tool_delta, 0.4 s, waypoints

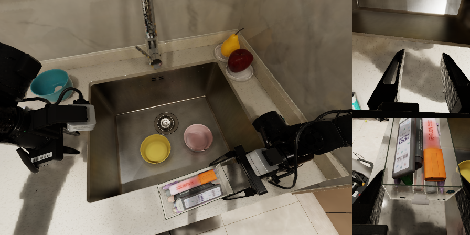R 105 402 58, -89 35 -29, -31 0 95, 70. L -231 338 129, 12 98 17, 29 13 -95, 39. Camera 429, 0 87 50, 100 0 0

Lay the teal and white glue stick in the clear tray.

R500500500500500500493 L368401493515498499502
